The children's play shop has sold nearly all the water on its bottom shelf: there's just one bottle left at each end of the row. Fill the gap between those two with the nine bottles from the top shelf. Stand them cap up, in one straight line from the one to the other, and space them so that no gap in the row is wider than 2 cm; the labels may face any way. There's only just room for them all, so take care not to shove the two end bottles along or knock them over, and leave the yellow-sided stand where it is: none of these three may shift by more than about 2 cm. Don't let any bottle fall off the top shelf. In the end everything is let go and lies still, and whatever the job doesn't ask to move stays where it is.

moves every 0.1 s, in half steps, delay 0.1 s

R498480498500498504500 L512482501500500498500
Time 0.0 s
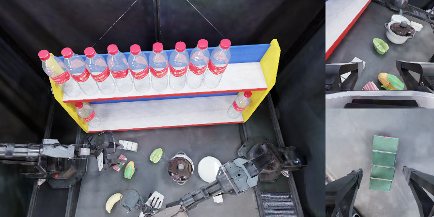C566 R482756245476596514551500586064 L460734299585552507477526594064

R496458496500498508500 L524462501500500494500
R494418494499494516500 L542428494
R495378488497492524500 L555404489500500496500
R499360486497490528500 L547404480498500502500
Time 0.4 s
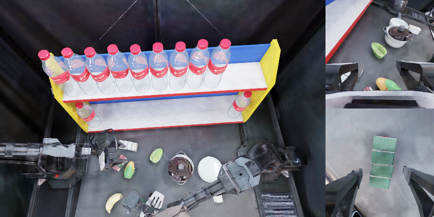C566 R482751245473595514550501587064 L464728298585552507477526594064

R503356488499490528500 L535410478498500506500
R506360492501490528494 L521418487514502509500
R510362494501490528494 L514422499526504509500
R514364499501490528493 L507418512536502508494
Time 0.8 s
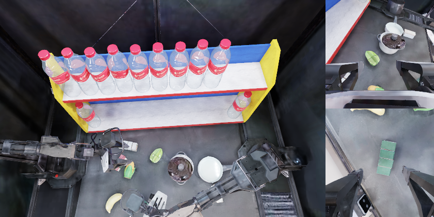C566 R483731243459590512544508589061 L469716295582557507476522594064

R516364503503490528495 L503412524542500508494
R520370509503490526495 L498402536544494504493
R523372513503490526500 L494398542544490502500
R525376517503492526500 L488390549542484498495
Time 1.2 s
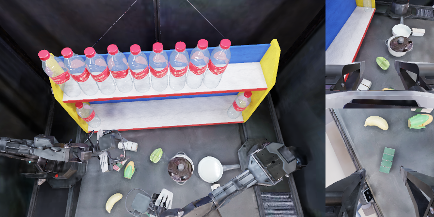C566 R486711244447584511538512592054 L469703299578559522475497597057

R527378523503494528500 L483384553540478494500
R529382529505494528500 L477376557539474490500
R530386534505496526500 L471374559537472488500
R530390542507496526500 L463372558533470484500
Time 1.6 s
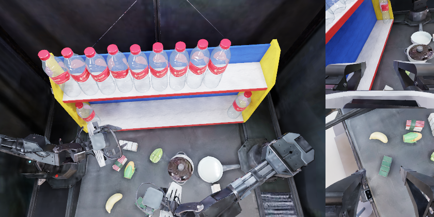C566 R490692248435575511533515593053 L466686307574551544464475590053

R532394546507498526500 L457370558529466481500
R533398554507500526500 L449372554527466479500
R533402560509502524500 L445372551523464475500
R533406572511504525500 L438376549521464473500
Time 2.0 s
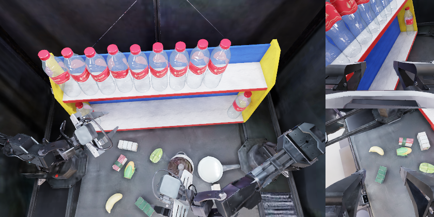C566 R496675256425565513530516594053 L459667316568535565446463576053

R532408582511506525500 L432380547519462471500
R533414594511510525500 L426386542515462471500
R535418600513512525500 L420392540512462469500
R532432592511512521500 L426408534509466470500
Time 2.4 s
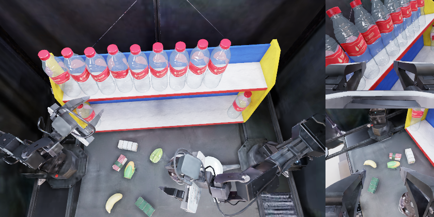C566 R502660269417553519531515594053 L448649323556518581427465559053

R528446581511512517500 L433424529507472474500
R524454575511512513500 L439434523505474476500
R515470553508508508500 L455454518503482482500
R515472553508510508500 L455458516503482482500
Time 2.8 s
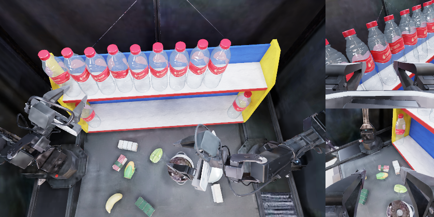C566 R508650283414544527536514592053 L438637327545509589415472545053

R521472559510512510500 L449454516503480480500
R525466571511514513500 L441450517501476476500
R517476555508510508500 L453462514501482480500
R517478555508512506500 L451466514501482480500
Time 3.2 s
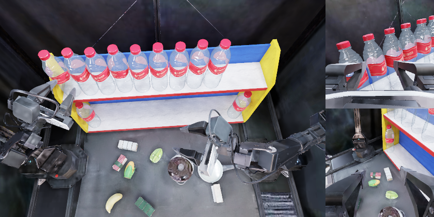C566 R512644293414538534541512591053 L431631329536504593409480536053

R523476559510512506500 L447464513501480480500
R529474569512516509500 L439462515499478476500
R517482553510512506500 L455470512499484482500
R520484551510512506500 L457476510499486484500
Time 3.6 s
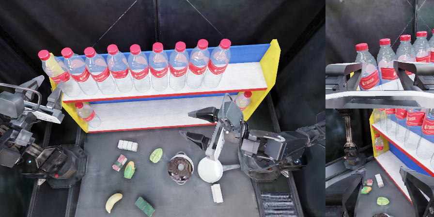C566 R518640303415532541547511588053 L423627331526501597404489526053

R525482555512514505500 L458478508499484484500
R535478568512518507500 L454478508499484482500
R522486551510512504500 L464482508499488484500
R522488549510514502500 L480488505500492490500
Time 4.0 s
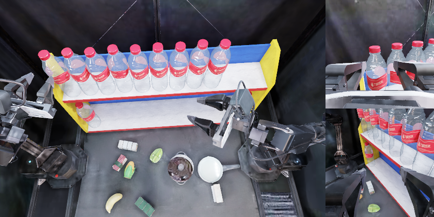C566 R524635312417526549553509584053 L416624332519500598402496519053

R529484555512516505500 L490490504500496494500
R539482564512518505500 L492492504
R526488547510514502500 L492494504
R526492545510514500500 L494494502
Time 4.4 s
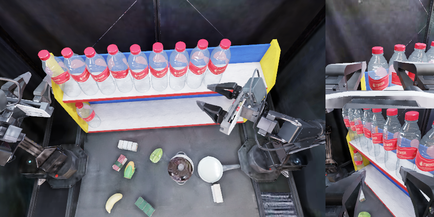C566 R531632322421520557560508580053 L415623332518500598402498518053

R532492550512516501500 L494494502
R543486560514520503500 L492494502
R528490545510516502500 L492494502
R530492540510514500500 L494494502
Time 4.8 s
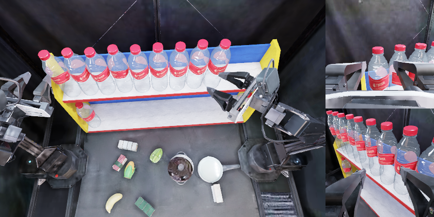C566 R539628330426514565567506574053 L415623332517500598402498517053

R532494540510516500500 L496494502
R538494546512518501500 L494494502
R532494542510516500500 L496494502
R523496531508514498500 L496494502
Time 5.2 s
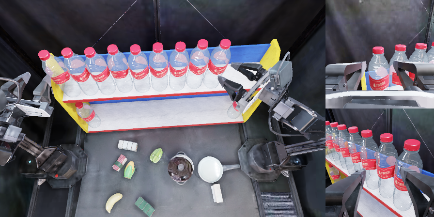C566 R548626337431509572573504568053 L415623332517500598402498517053

R515500525508512496500 L494494502
R509500520506510496500 L496494502
R505502518506508496500 L496494502
R501504516506506496500 L496494502
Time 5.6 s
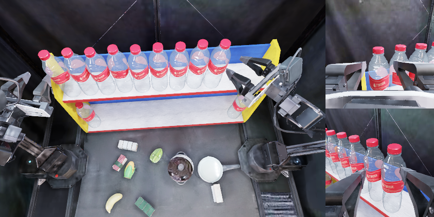C566 R553624341436505576577503564053 L415623332517500599402498517053

R497506514504506496500 L496494502
R495506512504506496500 L496494502
R495506512504506494500 L496494502
R495506512504506494500 L496494502
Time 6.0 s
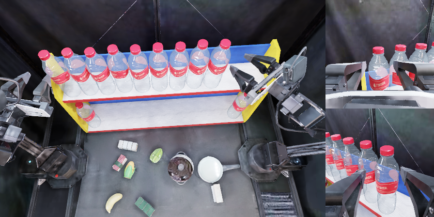C566 R556623343438503578578503562053 L415623332517500599402498517053

R492508510502504496500 L496494502
R486510507 L496494502
R482508505 L496494502
R482508505 L496494502
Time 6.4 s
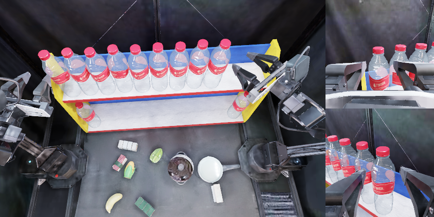C566 R558623343439502579579502561053 L415623332517500599402498517053

R480510505 L496494502
R480510503500500494500 L496494502
R482510503 L496494502
R482508503 L496494502
R482508505 L496494502
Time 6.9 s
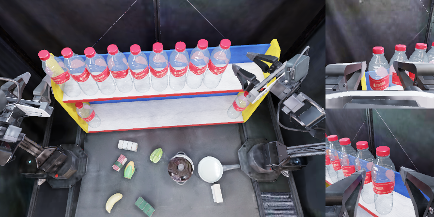C566 R558623343439503579579502561053 L415623332517500599402498517053

R482508503 L496494502
R482506505 L496494502
R482508503 L496494502
R482508503 L496494502
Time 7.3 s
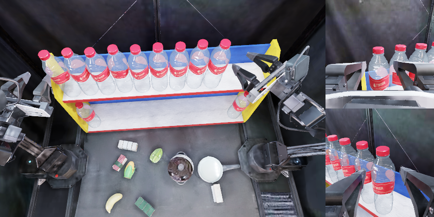C566 R558623344439503579579502561053 L415623332517500599402498517053

R482508503 L496494502
R480508503 L496494502
R482506503 L496494502
R482508503 L496494502
R482506503 L496494502
R482508505 L498496502
R482506503
R482508503
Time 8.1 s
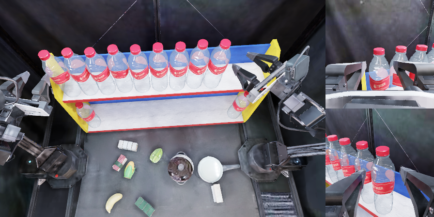C566 R558623344439503579579502561053 L415623332517500599401499517053

R482508503
R482508503
R482508503
R482508503
R480508503
R480508503
R480506507 L500500508
R476508509 L501500516
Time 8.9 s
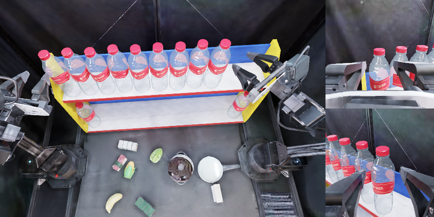C566 R558623344439503579579502561053 L415623332517500599401500517053

R471508515502502494500 L503500520
R469506517502502494500 L503502522
R467508516502502494500 L505502522
R469506519 L505504522
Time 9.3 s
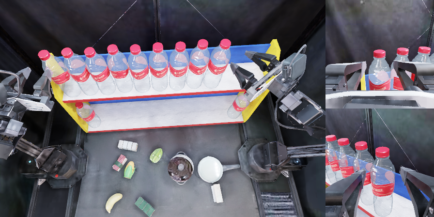C566 R557623345439503580580501561053 L415622336516500599401500516053

R469504519 L505504520
R469502521 L503504520
R469500519 L505504518
R469500519 L503504518
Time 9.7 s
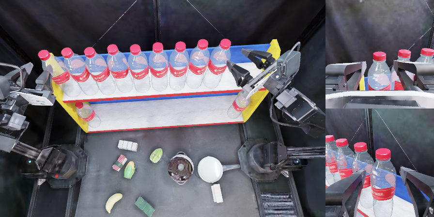C566 R554624348440503580580501560053 L416622340516500599401500516053

R471502521 L505506518
R471502521 L503506518
R471502523 L503506516
R473500523 L505506516
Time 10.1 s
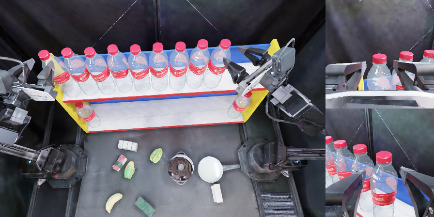C566 R552623350440503580580501560053 L416622343516500599401501516053

R475500523 L503506514
R475498523 L503506514
R475498521 L505506512
R475498521 L503506512
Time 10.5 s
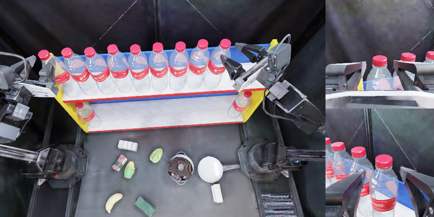C566 R550623353440503580580500560053 L416622346516500599401501516053

R475502523 L505506512
R475502523 L505506512
R477500523 L506506510
R475502521 L506506510
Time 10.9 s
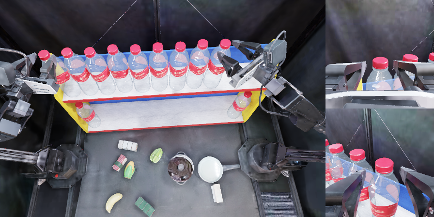C566 R548623355440503580580500560053 L416622348516500599401501516053

R477502521 L508508508
R477500519 L508508508
R479500519 L508508508
R481500517 L510508508
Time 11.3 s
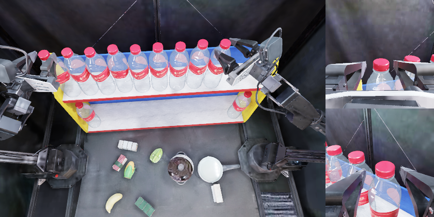C566 R547623357440503580580500560053 L416622350516500599401502516053

R481500517 L510508506
R481502517 L508508506
R485500513502502498460 L508506504500500506460
R485502511502502498460 L508508502500500506460
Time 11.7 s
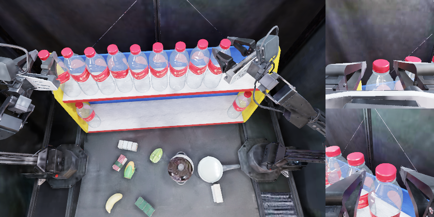C566 R545624359440503580580500560046 L416622351516500599401502516047

R488500509502500498461 L508508500500500506460
R486500507500500500478 L506506500500500504475
R488502507500500500480 L506506500500500506477
R486502507500500500481 L506506500500500504478
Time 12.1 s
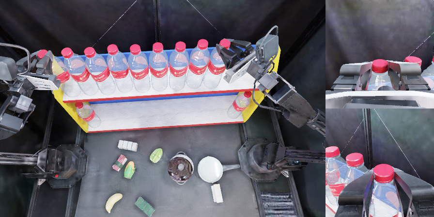C566 R545623359440503580580499560020 L416622351516500599401501516023

R488502507500500500481 L506508500500500504478
R486500505 L506506500
R488496507 L504502500
R488492505 L504500500
R492478504502500502490 L502488500
R496466502 L500478500502502502490
R498450498506498506490 L494464498
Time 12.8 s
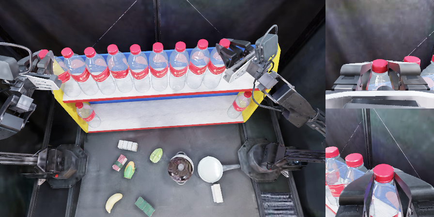C566 R545623359441504580580499559020 L417622351516501599401500516022

R502438496508498508490 L490454498506500496490
R498452498506498506490 L490462498506500498490
R496468502 L492476500
R494480502 L496484500
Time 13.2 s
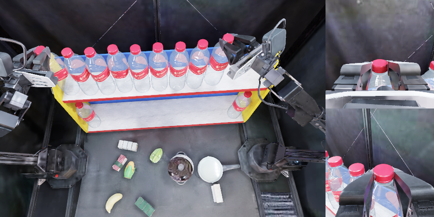C566 R546617359440501580580500560020 L417618351517500599401501517022

R494484504 L496486500
R494482504 L498488498
R494482504 L496488498
R496482504 L494488500
R494484504 L496486498
R494484504 L494488498
R497482488 L496488492
R501482474 L499488486
R504478458 L503486478
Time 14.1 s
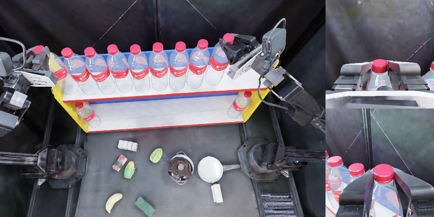C566 R546617358440502580580500560020 L417618351516500599401500516022

R508480450 L507484472
R510482452 L505484470
R508488454 L506484468
R506490458 L506484468
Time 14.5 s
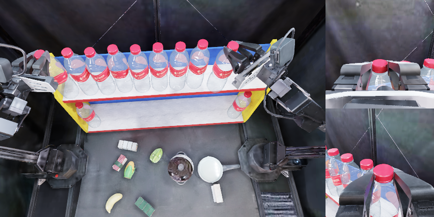C566 R548615349439501580580500561020 L418617346517500599401499517022

R504490458502502500490 L506486468
R504488462 L506486466
R502490464 L506486464
R506486466504504502490 L508486460
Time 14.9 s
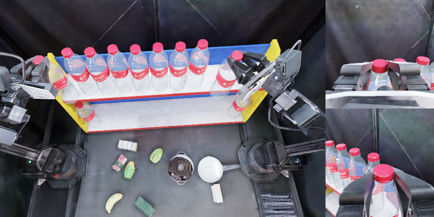C566 R549616341439502580580500561019 L419617340517500599401499517022

R506486466504506502490 L510486458
R506492464504508502490 L512486453502498498490
R506498464504510504490 L513488449
R504516464504512502490 L517498445
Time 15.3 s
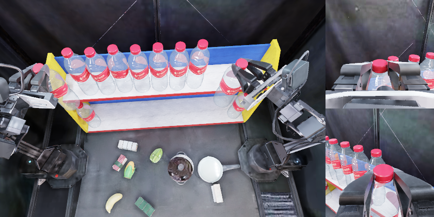C566 R552616335442502581581500558019 L421616333516500599401500516022

R502532464506514502490 L519506441502496498490
R501552470506516500490 L520528451502494498490
R501566480506520500490 L520544463502494496490
R503566488506520500490 L519552473504496498490
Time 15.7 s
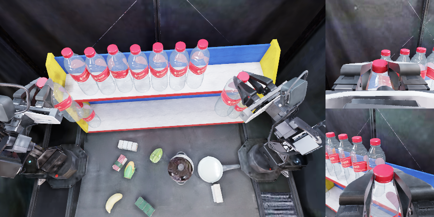C566 R554624330448502585585501552019 L425619324514500599401501514022

R502566492508522502490 L521560483504496500490
R502568494508522502490 L520568491502496500490
R502572494508524502490 L518572497502494500490
R498548494508518500490 L508552502502494502490
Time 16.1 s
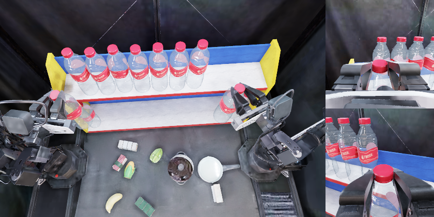C566 R557638329459502591591502541019 L429630321511499599401502511022

R496548494508516500490 L508550502502494502490
R498556494506518502490 L510556502502494500490
R498570494506522502490 L514568503502492500490
R498552496506518500490 L508548502502494500490
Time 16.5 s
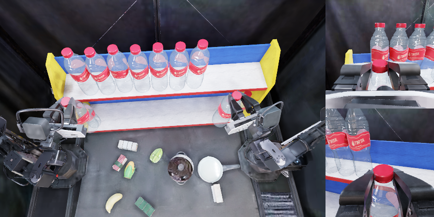C566 R559649329469502595595502531019 L432641321508500600400502508022

R498554496506518498490 L506550504502492500490
R500562500506520500490 L508556504502492500490
R500574500506522500490 L512566505502490500490
R500552500506516500490 L506546504502494500490
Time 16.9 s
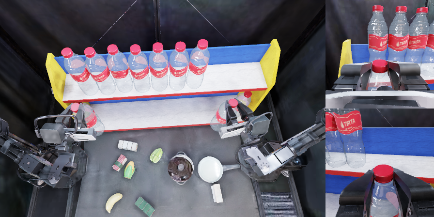C566 R560661329479502598598502521019 L434651321504500600400502504022

R502552498506514498490 L506548504502494500490
R502562500506516500490 L508558504502494500490
R504572500506516498490 L512566505502492500490
R508572510506514498490 L510566502502494500490
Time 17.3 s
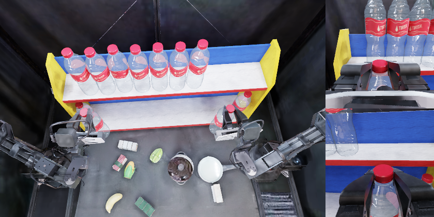C566 R561672329488502599599502512019 L437662322500500600400502500022

R511574517506512498490 L510562502504494500490
R511570521506510498490 L508558504504494500490
R512556533506506496490 L508562510502494500490
R514540545506502496490 L505568514
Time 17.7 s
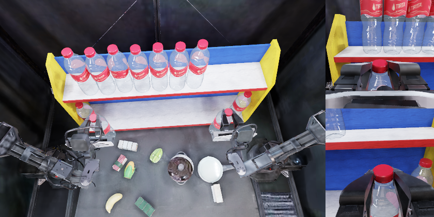C566 R564685332494502600600502506019 L440674322497500600400502497022

R510522541508502498490 L501552514
R510506541508500500490 L491546528504498502490
R510496541508500502490 L482544545
R510494543506498502490 L471532557
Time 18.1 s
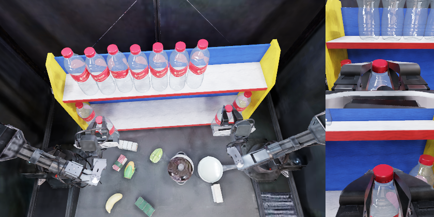C566 R567691339495502600600500505019 L441685325497500600400502497022

R510492543508500500490 L467516558
R506490536508500500490 L465498552
R506490532508500498490 L468490546506500496490
R505490530506500498490 L472488541506500496490
